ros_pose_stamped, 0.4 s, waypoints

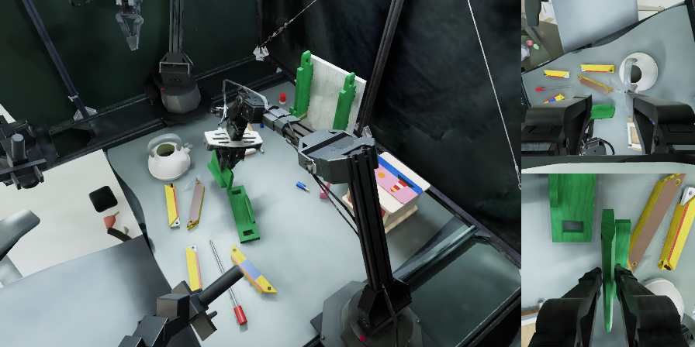R -56 46 94, -32 11 -94, -92 18 34, 10. L -143 295 367, -33 -36 -87, 28 84 -45, 34. Camera -311 -529 794, 35 55 -76, 84 -55 -1
right_pose: {position: {x: -0.0555, y: 0.0462, z: 0.0936}, orientation: {x: 0.625, y: -0.761, z: -0.149, w: 0.091}}
right_gripper: {position: 0.0099}
left_pose: {position: {x: -0.1429, y: 0.2953, z: 0.3665}, orientation: {x: -0.179, y: -0.951, z: 0.214, w: 0.134}}
left_gripper: {position: 0.0337}

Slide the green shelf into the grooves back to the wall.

right_pose: {position: {x: -0.0603, y: 0.0150, z: 0.1379}, orientation: {x: 0.597, y: -0.726, z: -0.276, w: 0.199}}
right_gripper: {position: 0.0000}
left_pose: {position: {x: -0.1479, y: 0.2940, z: 0.3646}, orientation: {x: -0.190, y: -0.950, z: 0.209, w: 0.134}}
left_gripper: {position: 0.0340}
